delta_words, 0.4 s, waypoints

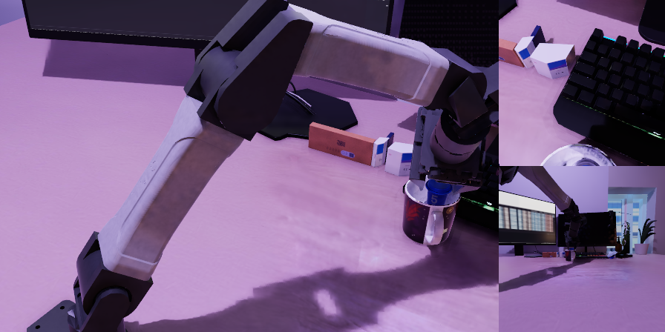R 273 527 759, 15 70 70, 97 2 -22, 43. Camera 611, 0 54 84, 100 0 0

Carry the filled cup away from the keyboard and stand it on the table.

R left 11 up 52 near 17 tipaway 1 ccw 2 tipleft 1 open 3
